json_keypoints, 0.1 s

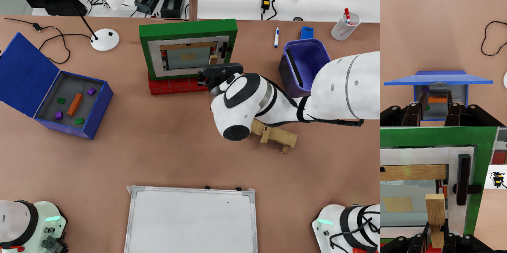R 527 -79 205, 90 11 -42, 12 -99 0, 24. L 482 618 372, 1 -1 -100, 97 -24 1, 34. Camera 0 2 927, 38 0 -93, 1 -100 1
{"right": {"points": [418.7, -91.6, 256.2, 524.1, -56.9, 205.5, 529.3, -100.2, 205.4]}, "left": {"points": [481.2, 618.9, 491.7, 508.4, 611.5, 372.0, 456.5, 624.5, 371.4]}}

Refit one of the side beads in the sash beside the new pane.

{"right": {"points": [419.7, -91.9, 255.3, 526.6, -69.1, 204.6, 528.9, -89.1, 204.6]}, "left": {"points": [481.2, 618.9, 491.7, 508.4, 611.5, 372.0, 456.4, 624.6, 371.4]}}
